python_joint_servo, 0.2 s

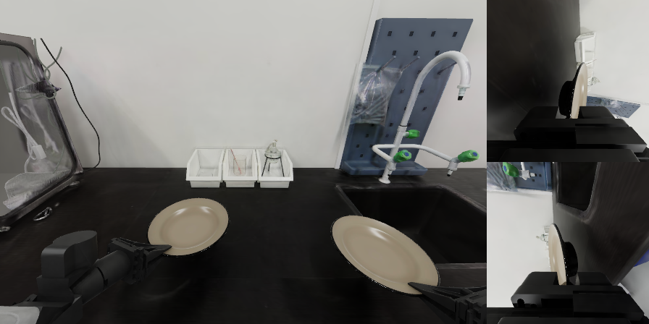R joints -33 76 26 20 -43 70, 332 -349 104, 91 22 -36, -36 -6 -93, 5. L joints -1 95 40 32 19 -81, 433 198 100, 87 -34 -36, 32 -16 93, 5. Camera 91 14 512, 90 -1 -44, -1 -100 1
right.servo_j([-0.583, 1.332, 0.460, 0.355, -0.748, 1.228])
right.gripper.move(0.005)
left.servo_j([-0.025, 1.655, 0.706, 0.563, 0.329, -1.414])
left.gripper.move(0.005)

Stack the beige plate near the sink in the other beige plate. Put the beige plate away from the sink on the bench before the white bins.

right.servo_j([-0.583, 1.332, 0.460, 0.355, -0.746, 1.228])
right.gripper.move(0.000)
left.servo_j([-0.124, 1.781, 0.849, 0.541, 0.221, -1.430])
left.gripper.move(0.000)
